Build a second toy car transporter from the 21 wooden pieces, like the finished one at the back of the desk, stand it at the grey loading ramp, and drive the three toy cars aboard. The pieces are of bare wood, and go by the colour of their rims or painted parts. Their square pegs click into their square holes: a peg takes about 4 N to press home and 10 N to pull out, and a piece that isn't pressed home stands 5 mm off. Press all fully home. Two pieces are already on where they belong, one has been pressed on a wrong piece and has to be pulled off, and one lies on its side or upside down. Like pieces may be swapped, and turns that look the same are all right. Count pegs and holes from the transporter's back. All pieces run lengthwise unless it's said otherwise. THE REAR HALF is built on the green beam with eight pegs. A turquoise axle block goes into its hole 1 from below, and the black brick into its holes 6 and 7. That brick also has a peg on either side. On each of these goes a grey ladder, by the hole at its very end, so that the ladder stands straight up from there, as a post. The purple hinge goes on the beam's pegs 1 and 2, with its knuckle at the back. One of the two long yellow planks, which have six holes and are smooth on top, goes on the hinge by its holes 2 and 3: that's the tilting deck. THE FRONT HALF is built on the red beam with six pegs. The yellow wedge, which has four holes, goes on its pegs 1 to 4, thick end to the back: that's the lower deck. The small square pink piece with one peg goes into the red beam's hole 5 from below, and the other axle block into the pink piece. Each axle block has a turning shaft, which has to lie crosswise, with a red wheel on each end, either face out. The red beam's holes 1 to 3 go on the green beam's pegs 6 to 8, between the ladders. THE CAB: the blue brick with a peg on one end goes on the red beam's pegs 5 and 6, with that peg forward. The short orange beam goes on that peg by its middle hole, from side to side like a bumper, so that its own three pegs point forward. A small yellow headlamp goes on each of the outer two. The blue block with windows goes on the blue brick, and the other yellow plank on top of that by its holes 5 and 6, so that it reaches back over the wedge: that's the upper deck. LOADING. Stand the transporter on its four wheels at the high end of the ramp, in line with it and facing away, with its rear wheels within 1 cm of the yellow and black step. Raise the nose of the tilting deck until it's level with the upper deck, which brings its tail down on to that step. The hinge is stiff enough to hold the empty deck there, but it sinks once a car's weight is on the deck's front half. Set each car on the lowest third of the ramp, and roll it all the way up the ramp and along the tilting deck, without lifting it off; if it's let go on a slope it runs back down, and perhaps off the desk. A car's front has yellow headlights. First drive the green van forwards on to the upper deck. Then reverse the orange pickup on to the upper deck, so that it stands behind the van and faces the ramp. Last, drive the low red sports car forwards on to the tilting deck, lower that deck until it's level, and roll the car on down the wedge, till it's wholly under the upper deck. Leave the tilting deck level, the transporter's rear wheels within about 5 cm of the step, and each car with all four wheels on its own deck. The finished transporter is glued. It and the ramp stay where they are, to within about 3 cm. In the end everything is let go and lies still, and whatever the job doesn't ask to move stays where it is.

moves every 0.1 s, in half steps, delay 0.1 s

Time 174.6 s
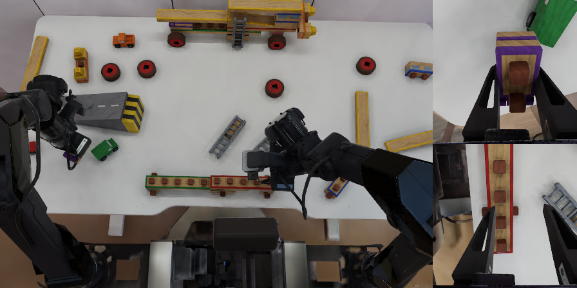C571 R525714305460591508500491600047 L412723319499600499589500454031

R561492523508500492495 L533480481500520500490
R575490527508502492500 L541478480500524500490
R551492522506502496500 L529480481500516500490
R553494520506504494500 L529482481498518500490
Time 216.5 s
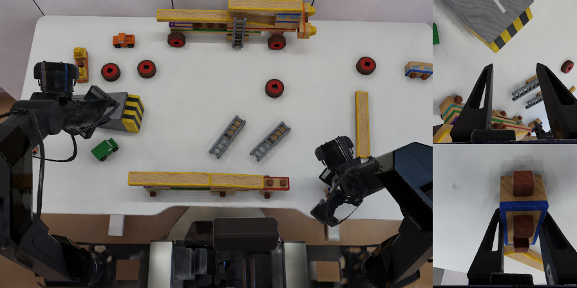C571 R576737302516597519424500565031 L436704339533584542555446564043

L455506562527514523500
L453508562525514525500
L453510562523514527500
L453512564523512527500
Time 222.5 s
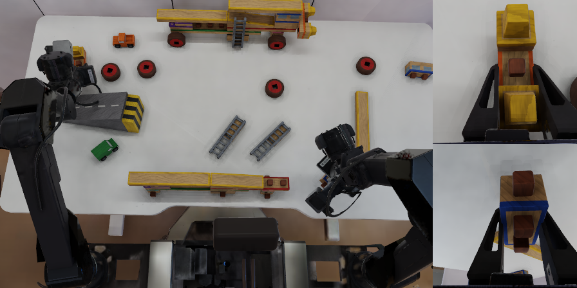C571 R570730307509597522429491570031 L401734386488561578599501514031

R440486547511508525490 L519464489
R444486546511506523490 L519464487
R444484544511508523490 L521464487500502500490
R438484543509508524490 L519466485
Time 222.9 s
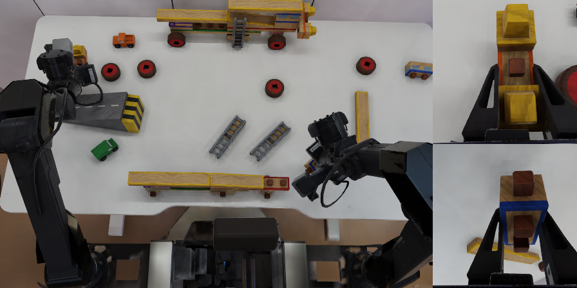C571 R560728315496596527437477574031 L404730383489562578599500514031

R440484541509506524490 L519466489
R438484541507506524490 L521468487
R434484541505508526490 L523470483
R438484541507506524490 L523472483500500500490
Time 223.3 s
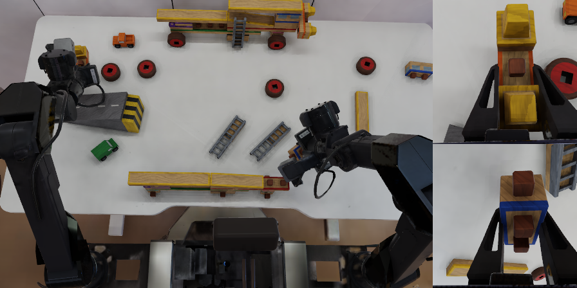C571 R550726323483593531447464577031 L407725380489563577599500514031

R436482537505504524490 L521470485
R432480537503506526490 L523470483
R434480537505504524490 L521472483
R434482533503504526490 L523474483
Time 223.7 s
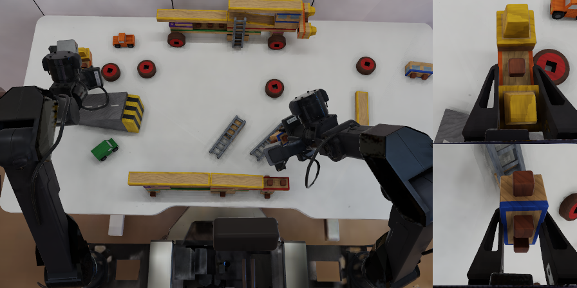C571 R538724331469589534459455579031 L411722376489564576599501514031

R428480533501504528490 L525474481502500498490
R435480531501504524490 L523476483
R433480529499502526490 L523474481
R427478527499502530490 L525474479
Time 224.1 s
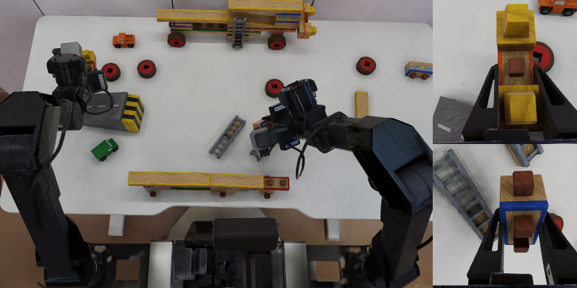C571 R527721337456583535471450582031 L415719372489564576599500515031

R435480525499502526490 L525476481500500500490
R431482521497500526490 L527476481
R425480523495500528490 L527476479
R433482519497498524490 L525478481
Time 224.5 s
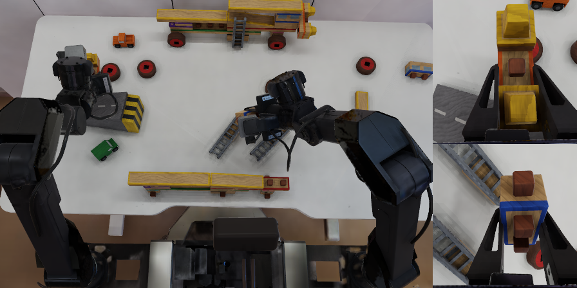C571 R515719342442575533483449584031 L419716368488565575599500515031

R433482515495498524490 L527478479
R425480515491498528490 L529480473
R435482511493496524490 L527482477
R434486507491496524490 L527480477
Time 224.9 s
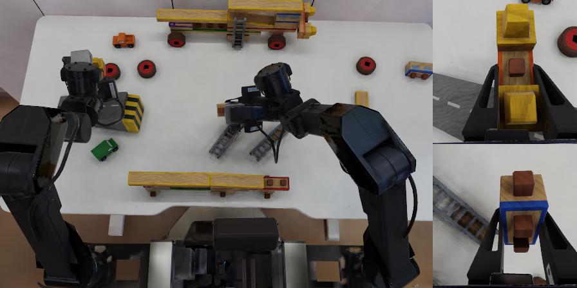C571 R503717346431566529491452588031 L423714363488565575599500515031

R426486507487496529490 L531480473
R438488505493494522490 L529480477
R438494499491492520490 L531484473502500500490
R426492497483492527490 L535484468
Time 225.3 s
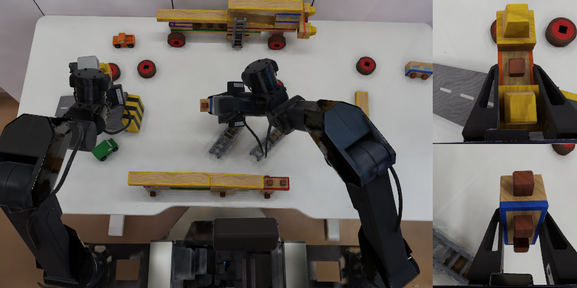C571 R492717348421557522497460591031 L428711358488564576599501516031

R442488497491494522490 L531486475
R444500492489490518490 L533486473
R434500489481488523490 L538488466
R421502484477486527490 L552490456504502500490
